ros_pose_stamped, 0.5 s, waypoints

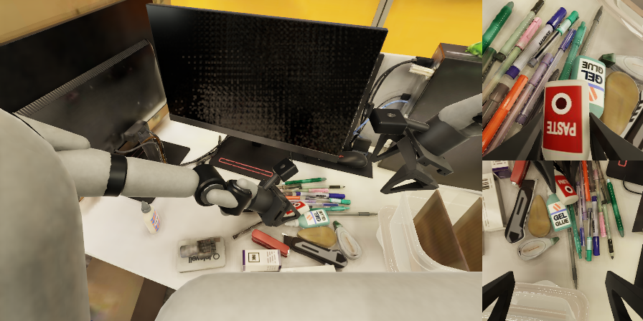R 363 -212 192, 5 43 -90, 99 -12 0, 78. L 383 -66 29, 11 -79 -60, -89 -35 29, 40. Base. Camera 61 60 538, 69 0 -72, 0 -100 0
right_pose: {position: {x: 0.3630, y: -0.2122, z: 0.1917}, orientation: {x: -0.731, y: -0.646, z: -0.166, w: 0.146}}
right_gripper: {position: 0.0784}
left_pose: {position: {x: 0.3826, y: -0.0661, z: 0.0287}, orientation: {x: 0.771, y: -0.451, z: 0.279, w: 0.351}}
left_gripper: {position: 0.0396}
base: {forward: 0.0000, left: 0.0000, turn_left: 0.000}

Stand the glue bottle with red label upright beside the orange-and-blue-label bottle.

right_pose: {position: {x: 0.3632, y: -0.2122, z: 0.1918}, orientation: {x: -0.731, y: -0.646, z: -0.166, w: 0.146}}
right_gripper: {position: 0.0785}
left_pose: {position: {x: 0.3875, y: -0.0478, z: 0.0729}, orientation: {x: 0.771, y: -0.452, z: 0.286, w: 0.345}}
left_gripper: {position: 0.0330}
